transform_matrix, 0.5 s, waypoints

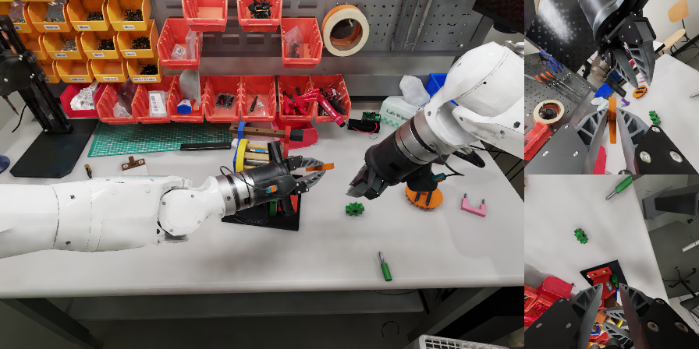R 499 -94 200, 18 39 -90, -92 40 -1, 24. L 535 -33 205, 51 -86 -11, -61 -27 -75, 11. Camera 85 38 672, 67 7 -74, 10 -99 0
right matrix: -0.358 -0.917 0.178 0.499 -0.831 0.399 0.388 -0.094 -0.426 -0.009 -0.904 0.200; gripper: 0.024
left matrix: -0.610 -0.610 0.505 0.535 -0.443 -0.266 -0.856 -0.033 0.657 -0.746 -0.109 0.205; gripper: 0.011

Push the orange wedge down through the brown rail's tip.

right matrix: 0.002 -0.847 0.531 0.499 -0.975 0.116 0.189 -0.069 -0.222 -0.518 -0.826 0.221
left matrix: -0.611 -0.609 0.506 0.535 -0.444 -0.266 -0.856 -0.033 0.655 -0.748 -0.108 0.205; gripper: 0.000
